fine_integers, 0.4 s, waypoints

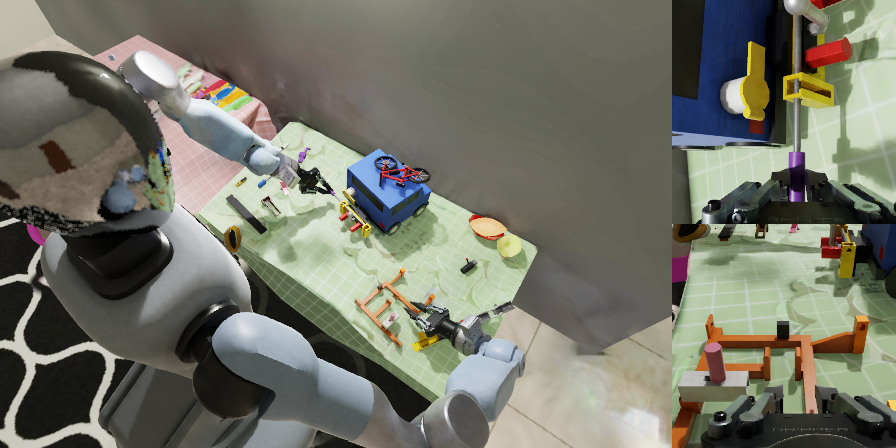R 445 -270 32, 8 86 -50, 99 -10 0, 26. L 588 168 61, 56 -37 -74, -76 14 -64, 13. Camera -15 -393 1122, 41 36 -84, 67 -75 0
44506,-27026,3185,-16785,-15132,-9620,2574,58829,16757,6073,-16437,21739,-9946,1343

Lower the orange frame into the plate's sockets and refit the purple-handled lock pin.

44508,-27007,3184,-16779,-15136,-9630,2514,60796,26952,6016,-16441,21707,-9891,0
